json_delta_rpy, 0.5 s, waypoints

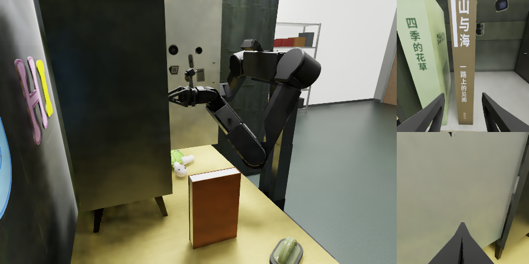R 308 -264 342, 48 88 0, 88 -48 -1, 0. L 471 50 464, 100 1 1, 1 -100 -1, 47. Camera 676 933 651, -32 -88 -34, -94 35 0

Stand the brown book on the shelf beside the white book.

{"right": {"position": {"x": -0.1, "y": 0.2, "z": -0.2}}, "left": {"position": {"x": -126.9, "y": 44.3, "z": -61.2}, "rotation": {"roll": -0.3, "pitch": -0.1, "yaw": -0.4}, "grip": 0.59}}
